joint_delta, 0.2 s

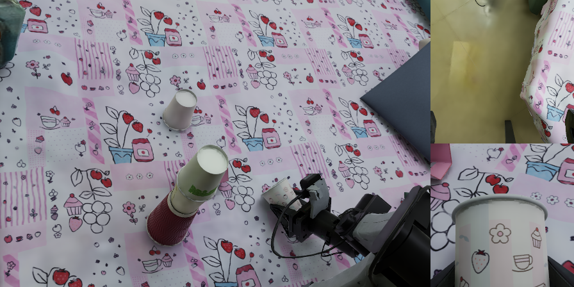R joints -69 93 26 0 -55 -68, 216 -415 38, 84 8 -54, 14 -99 7, 61. L joints 14 76 98 -84 6 10, 269 277 322, 46 1 -89, 3 -100 0, 98. Camera 76 199 846, 32 -53 -79, -50 -80 33

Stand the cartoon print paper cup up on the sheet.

R497535475535468508499
